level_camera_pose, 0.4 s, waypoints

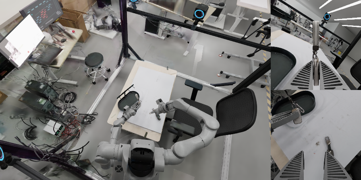R 221 1355 548, -27 94 22, 89 16 42, 62. L 68 1390 656, 64 15 76, 71 -48 -51, 17. Camera 1500, 2 86 51, 100 -2 0
R555839387473594522589516542062 L517847414564515576571452449017

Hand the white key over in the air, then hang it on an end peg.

R568849393504599490593500538062 L507850432551516585586497449000
